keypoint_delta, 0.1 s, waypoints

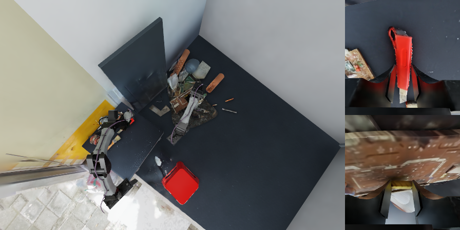R 152 1438 585, -29 93 24, -78 -9 -62, 42. L -358 1153 237, 34 88 34, 72 -1 -70, 32. Camera 1524, 0 96 26, 100 0 0

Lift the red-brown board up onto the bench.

R501499499468497476533504527 L500500501520500480483501517
